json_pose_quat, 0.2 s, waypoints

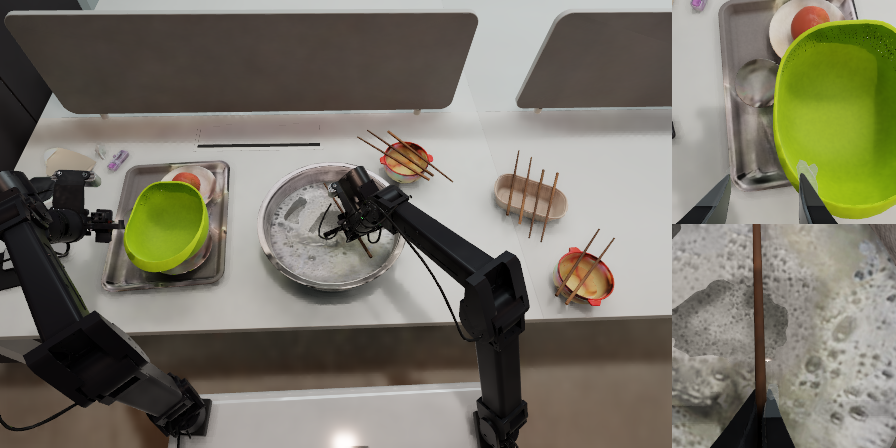R 412 -7 104, 38 21 -90, 49 -87 0, 6. L 316 499 227, 57 0 -82, 1 -100 0, 43. Camera -97 24 915, 54 1 -84, 4 -100 2
{"right": {"position": [0.412, -0.007, 0.104], "rotation": [0.057, -0.944, -0.245, -0.214], "gripper": 0.006}, "left": {"position": [0.316, 0.499, 0.227], "rotation": [0.002, -0.955, -0.003, -0.297], "gripper": 0.043}}

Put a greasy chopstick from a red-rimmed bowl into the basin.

{"right": {"position": [0.411, 0.002, 0.094], "rotation": [0.060, -0.943, -0.244, -0.219], "gripper": 0.000}, "left": {"gripper": 0.044}}
